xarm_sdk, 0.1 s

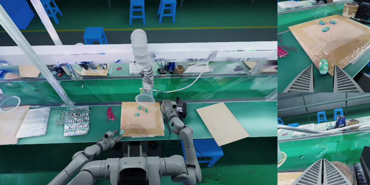R 556 -283 136, 89 7 -46, -1 -99 -16, 0. L 313 124 44, 60 -48 -64, -61 -79 2, 48. Camera -109 -21 1270, 56 -2 -83, -4 -100 0
right.set_servo_cartesian([556.0, -283.3, 136.0, -160.9, -60.8, -17.4])
right.set_gripper_position(2)
left.set_servo_cartesian([313.1, 124.1, 44.3, 178.2, -50.4, -36.6])
left.set_gripper_position(342)

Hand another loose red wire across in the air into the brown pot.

right.set_servo_cartesian([573.1, -308.2, 139.4, -173.1, -63.2, -6.1])
right.set_gripper_position(0)
left.set_servo_cartesian([318.7, 120.0, 48.4, 180.3, -50.2, -38.4])
left.set_gripper_position(354)
